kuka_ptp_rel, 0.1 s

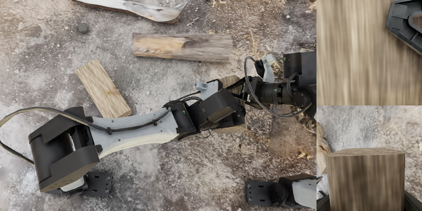R joints 11 76 48 -33 -38 27, 276 -152 135, 26 68 -69, 0 -71 -70, 60. L joints -65 104 67 -7 -1 -73, 215 -133 118, 33 -65 -68, 2 -72 69, 90. Camera -2 61 768, 34 2 -94, 5 -100 0

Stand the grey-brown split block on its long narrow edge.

R: PTP_REL {A1 0.03, A2 0.03, A3 -0.03, A4 0.09, A5 0.01, A6 0.04}
R: GRIP(19.8)
L: PTP_REL {A1 0.00, A2 0.00, A3 0.05, A4 -0.10, A5 -0.09, A6 0.01}
L: GRIP(54.5)
